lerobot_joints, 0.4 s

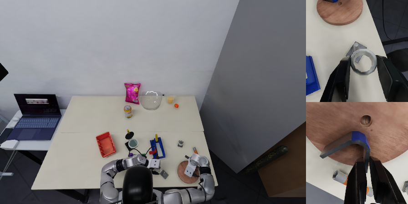R joints -26 -74 16 17 -44 -60 59, 241 -323 30, 14 -8 -99, 53 85 0, 7. L joints -61 27 -50 -24 -37 61 -39, 186 -95 94, -18 -73 -66, -97 23 1, 34. Camera -107 -39 1089, 65 -2 -76, -2 -100 2
{"right_j1.pos": -25.8, "right_j2.pos": -74.5, "right_j3.pos": 16.4, "right_j4.pos": 17.1, "right_j5.pos": -43.7, "right_j6.pos": -60.0, "right_j7.pos": 59.2, "right_grip.pos": 9, "left_j1.pos": -61.3, "left_j2.pos": 27.3, "left_j3.pos": -50.4, "left_j4.pos": -23.6, "left_j5.pos": -36.7, "left_j6.pos": 61.3, "left_j7.pos": -39.0, "left_grip.pos": 41}

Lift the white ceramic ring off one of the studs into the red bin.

{"right_j1.pos": -26.7, "right_j2.pos": -74.3, "right_j3.pos": 16.9, "right_j4.pos": 18.3, "right_j5.pos": -43.5, "right_j6.pos": -60.9, "right_j7.pos": 59.4, "right_grip.pos": 22, "left_j1.pos": -56.9, "left_j2.pos": 41.4, "left_j3.pos": -41.8, "left_j4.pos": -33.9, "left_j5.pos": -41.3, "left_j6.pos": 63.0, "left_j7.pos": -42.1, "left_grip.pos": 0}
